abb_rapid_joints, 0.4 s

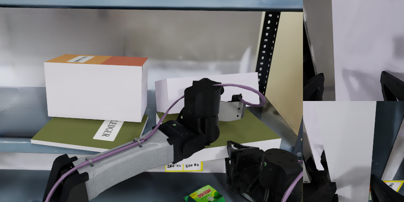R joints 14 32 46 -14 -1 90, 255 -164 392, 97 25 -1, -1 0 -100, 34. L joints -56 101 105 1 -50 94, 378 -109 493, 99 -12 6, 6 0 -100, 63. Camera -355 19 802, 91 2 -42, 2 -100 1
T_ROB_R: MoveAbsJ [14.0,32.2,45.6,-14.1,-0.6,90.1], vmax, fine, tool0;
T_ROB_R: g_MoveTo 34.0;
T_ROB_L: MoveAbsJ [-56.4,100.5,105.0,1.1,-49.7,94.4], vmax, fine, tool0;
T_ROB_L: g_MoveTo 63.3;

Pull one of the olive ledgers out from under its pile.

T_ROB_R: MoveAbsJ [13.8,31.0,44.9,-14.3,-0.8,89.8], vmax, fine, tool0;
T_ROB_R: g_MoveTo 0.5;
T_ROB_L: MoveAbsJ [-56.1,100.7,104.4,0.5,-50.1,94.9], vmax, fine, tool0;
T_ROB_L: g_MoveTo 64.4;
